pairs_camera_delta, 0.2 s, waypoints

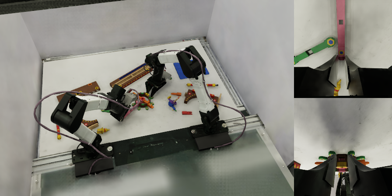R 21 -30 1466, -13 73 67, 74 52 -43, 25. L -141 109 1349, 28 27 92, 75 53 -39, 14. Camera 1148, 0 -62 -78

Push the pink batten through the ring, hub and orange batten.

R: position x=-5 y=+1 z=-4 rotation rx=+0.2 ry=-0.3 rz=-0.1 | L: position x=+0 y=+0 z=+0 rotation rx=+0.1 ry=+0.3 rz=-0.2 grip=-3
